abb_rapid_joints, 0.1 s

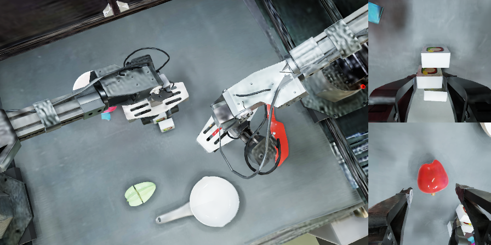R joints 3 4 28 3 57 -108, -25 -130 75, -4 0 -100, -36 93 1, 61. L joints 11 34 -9 0 66 -81, 78 -5 26, -1 3 -100, 0 -100 -3, 36. Camera -117 0 724, 22 -8 -97, -37 -93 0
T_ROB_R: MoveAbsJ [3.2,4.2,27.8,2.9,57.1,-108.4], vmax, fine, tool0;
T_ROB_R: g_MoveTo 60.6;
T_ROB_L: MoveAbsJ [10.8,33.7,-9.5,0.3,65.8,-80.7], vmax, fine, tool0;
T_ROB_L: g_MoveTo 36.3;

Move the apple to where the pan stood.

T_ROB_R: MoveAbsJ [2.4,7.1,30.7,3.1,51.5,-111.4], vmax, fine, tool0;
T_ROB_R: g_MoveTo 61.0;
T_ROB_L: MoveAbsJ [10.6,28.5,-14.3,0.3,74.3,-81.9], vmax, fine, tool0;
T_ROB_L: g_MoveTo 21.4;
